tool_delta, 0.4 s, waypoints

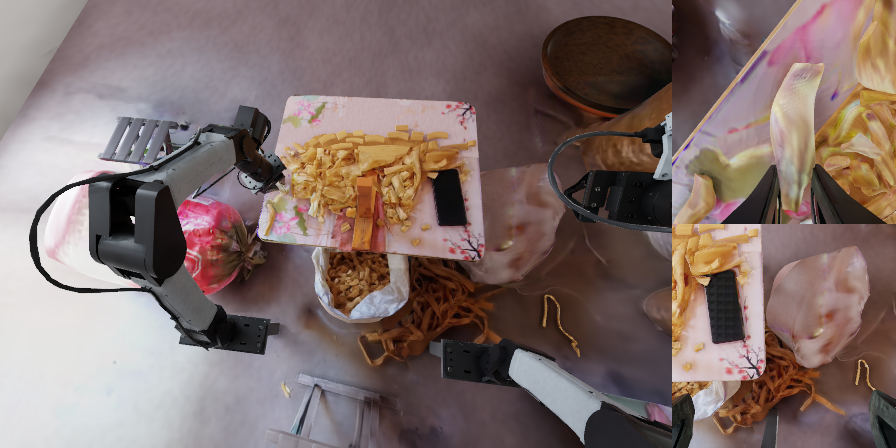R 382 408 176, 7 87 48, 99 -1 -12, 98. L -194 684 355, 20 97 11, 78 -23 58, 20. Camera 731, -5 94 33, 100 5 0

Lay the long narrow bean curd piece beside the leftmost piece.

R500500500 L431467487499490548496
